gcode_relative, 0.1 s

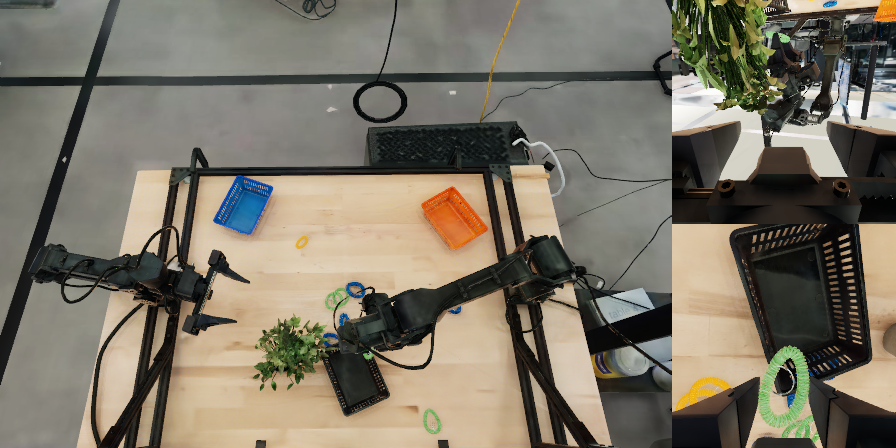R -140 -57 101, -11 25 -96, -13 96 26, 35. L -58 227 191, -25 -97 -2, 97 -25 4, 80. Camera -269 15 1066, 41 0 -91, -1 -100 -1

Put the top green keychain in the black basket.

T1 G91 G1 X-9.3 Y2.2 Z0.7 A-0.4 B-1.7 C2.3 S0.0
T2 G91 G1 X1.6 Y-5.5 Z-1.3 A1.8 B0.4 C0.4 S79.8
